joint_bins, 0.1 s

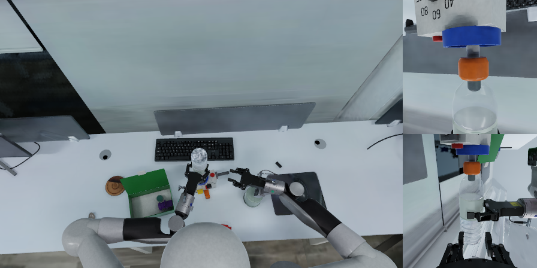R joints 44 77 -65 -104 -105 19 -43, 409 -130 267, 31 95 0, -95 31 0, 33. L joints -65 40 96 -126 122 7 -68, 457 7 284, 93 -37 0, 37 93 0, 58. Camera 55 -5 1252, 50 0 -87, -4 -100 -2

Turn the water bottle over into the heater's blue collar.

128 128 128 128 128 128 128 124 129 128 129 129 130 130 128 64
